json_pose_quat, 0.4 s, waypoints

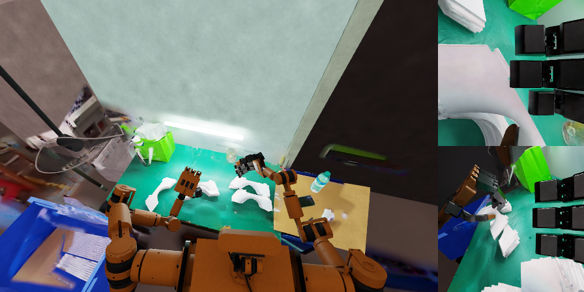R 617 -8 216, -44 90 2, -1 -3 100, 46, tips -134 -53 131, -145 -104 130, -123 -133 129, -101 -159 116. L 525 258 103, 22 9 -97, 84 49 23, 10, tips -136 66 122, -125 97 116, -80 101 110, -59 127 101. Camera -74 73 1258, 63 4 -78, 8 -100 1
{"right": {"position": [0.617, -0.008, 0.216], "rotation": [0.155, 0.165, -0.680, -0.698], "gripper": 0.046, "thumb": [-0.134, -0.053, 0.131], "index": [-0.145, -0.104, 0.130], "middle": [-0.123, -0.133, 0.129], "ring": [-0.101, -0.159, 0.116]}, "left": {"position": [0.525, 0.258, 0.103], "rotation": [0.072, 0.494, 0.862, 0.094], "gripper": 0.010, "thumb": [-0.136, 0.066, 0.122], "index": [-0.125, 0.097, 0.116], "middle": [-0.080, 0.101, 0.110], "ring": [-0.059, 0.127, 0.101]}}

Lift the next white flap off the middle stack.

{"right": {"position": [0.617, -0.007, 0.216], "gripper": 0.045}, "left": {"position": [0.528, 0.260, 0.138], "rotation": [0.066, 0.479, 0.870, 0.098], "gripper": 0.009, "index": [-0.126, 0.097, 0.117]}}
